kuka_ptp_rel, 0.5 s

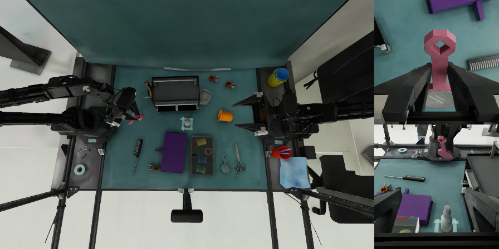R joints 1 -55 70 -2 -9 1, -8 -182 271, -3 99 -11, 100 3 2, 67. L joints 20 -35 49 -27 58 49, 9 216 181, -24 -45 -86, -94 32 10, 15. Camera -154 5 783, 21 -1 -98, 1 -100 1

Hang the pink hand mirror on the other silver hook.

L: PTP_REL {A1 18.13, A2 -7.92, A3 11.92, A4 -16.06, A5 -8.35, A6 21.14}
L: GRIP(0.1)
